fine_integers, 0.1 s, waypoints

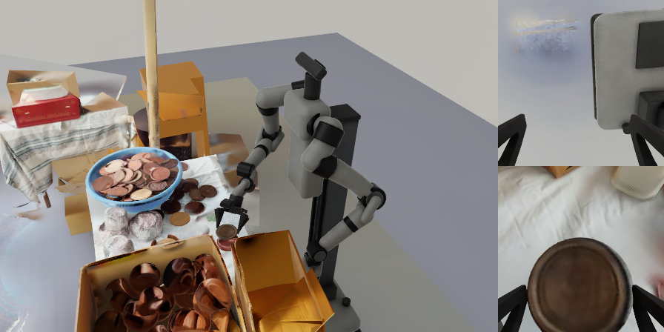R 374 48 64, 46 54 -71, 76 -64 0, 86. L 122 295 -167, 9 -1 -100, -8 -100 0, 89. Base. Camera 706 1310 1256, -26 -78 -56, -95 32 0
37354,4771,6376,-23916,-11105,-9904,8586,12210,29451,-16689,31287,-1301,1376,8898,0,0,0

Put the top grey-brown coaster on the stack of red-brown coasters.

37270,5418,5126,-23939,-10934,-9930,7996,12211,29441,-16691,31282,-1328,1385,8898,-28,-30,1
